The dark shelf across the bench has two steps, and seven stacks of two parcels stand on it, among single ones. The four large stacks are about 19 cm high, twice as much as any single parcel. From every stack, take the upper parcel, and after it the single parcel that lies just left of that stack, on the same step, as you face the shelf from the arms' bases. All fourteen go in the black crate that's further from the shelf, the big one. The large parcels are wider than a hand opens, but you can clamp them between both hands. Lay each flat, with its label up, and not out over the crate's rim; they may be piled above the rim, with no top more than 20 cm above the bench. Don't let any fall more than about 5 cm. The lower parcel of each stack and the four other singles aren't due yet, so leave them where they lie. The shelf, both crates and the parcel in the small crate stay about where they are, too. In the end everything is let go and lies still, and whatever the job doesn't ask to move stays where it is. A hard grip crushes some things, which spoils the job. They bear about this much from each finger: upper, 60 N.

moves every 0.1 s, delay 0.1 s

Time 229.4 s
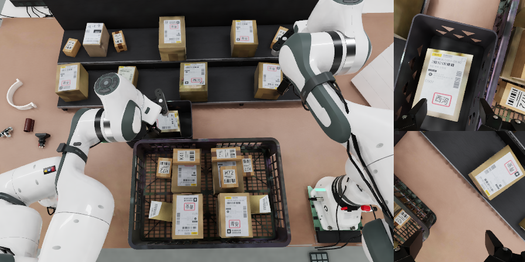C570 R578678356500600500568500574089e601606238 L454715342518598510533503406076e422627219

L429497557495483502500
L431497557495483501500
L434496557495484500500
L436494559495484500500
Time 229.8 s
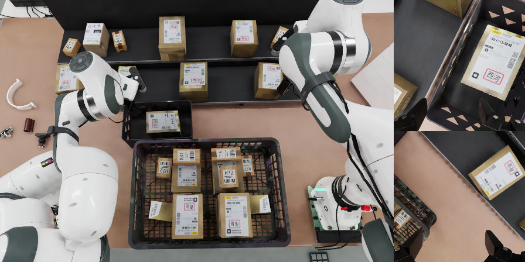C570 R578678356500600500568500574089e601606238 L433714361514598514551504414076e433624235

L437494560495484499500
L438494561495484499500
L439496561495484499500
L440496562495484498500
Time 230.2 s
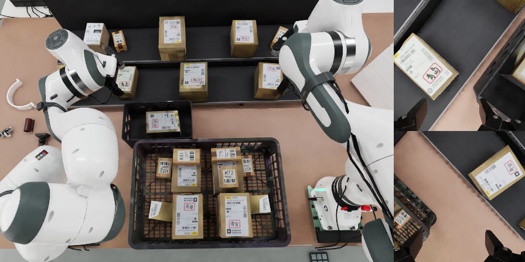C570 R578678356500600500568500574089e601606238 L413711380512598516566504425076e438619257

L440495562495484498500
L440494563496483498500e479481587
L440492564496482498500e474485584
L440491564497482498500
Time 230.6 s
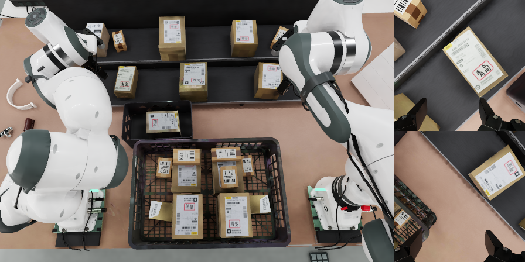C570 R578678356500600500568500574089e601606238 L393711398510598516578503437076e436616282

L439490563497482499500
L438488563497481498500
L437486564497481498500
L435485565497481498500
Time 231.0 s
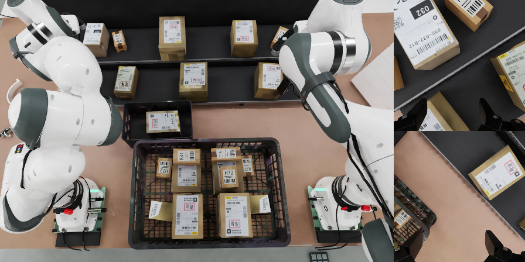C570 R578678356500600500568500574089e601606238 L373710417507598518588502453076e429617304

L439486564497482498500
L441489563497482499500
L452502550497485501500
L461515539497488503500
